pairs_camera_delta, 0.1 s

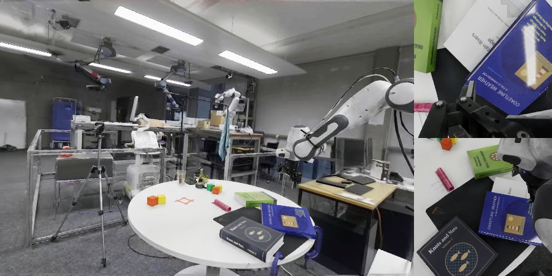R 447 260 1125, -5 94 35, 46 33 -82, 87. Camera 549, 8 -99 -7

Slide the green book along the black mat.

position x=-27 y=+11 z=+48 rotation rx=+3.4 ry=-11.8 rz=-7.5
